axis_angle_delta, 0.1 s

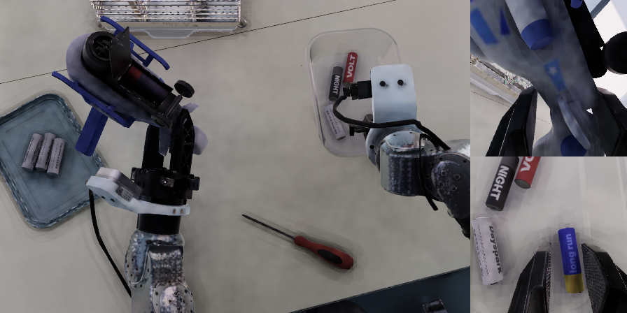R 331 -204 15, 61 -22 -76, -18 -97 14, 24. L 352 65 115, 89 -31 34, -46 -58 67, 40. Camera 87 50 700, 33 -7 -94, -22 -98 0

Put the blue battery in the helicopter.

right position: -0.1 0.0 -0.1; rotation: 1.00 -0.04 0.05 0.5; gripper: 0.0
left position: 0.0 0.0 0.0; gripper: 0.0
